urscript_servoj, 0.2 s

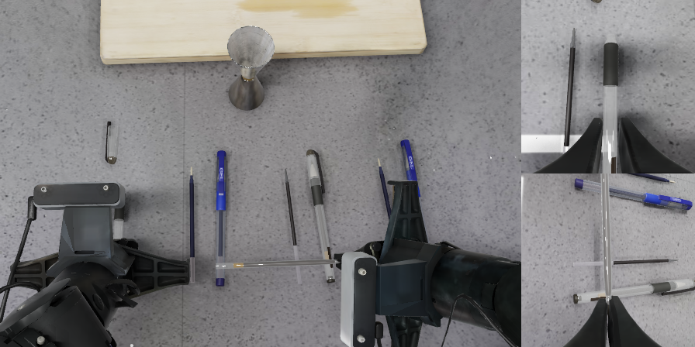R joints 16 77 -49 35 44 -100, 272 -120 65, 30 49 -82, 94 1 34, 1. L joints -43 89 -53 24 40 -59, 293 112 18, 45 -3 -89, 0 -100 4, 10. Camera 154 5 718, 30 -6 -95, -2 -100 6
servoj([0.2754, 1.3352, -0.8599, 0.6042, 0.7714, -1.7449]) # right
rq_move(253) # right
servoj([-0.7418, 1.5468, -0.9183, 0.4238, 0.6896, -1.0303]) # left
rq_move(229) # left

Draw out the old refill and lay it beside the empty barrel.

rq_move(255) # right
servoj([-0.7475, 1.5533, -0.9137, 0.4717, 0.6927, -1.0447]) # left
rq_move(255) # left
